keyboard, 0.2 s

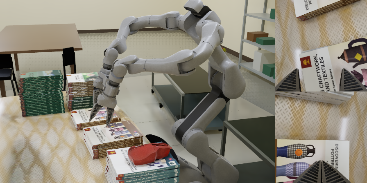R -256 772 1855, -29 93 -21, -87 -35 -33, 0. L -209 759 1610, -36 93 10, 93 34 15, 86. Camera 893, 0 34 94, 100 0 0

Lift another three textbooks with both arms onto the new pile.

R> d19 r1 s49 L> d23 s51 x1
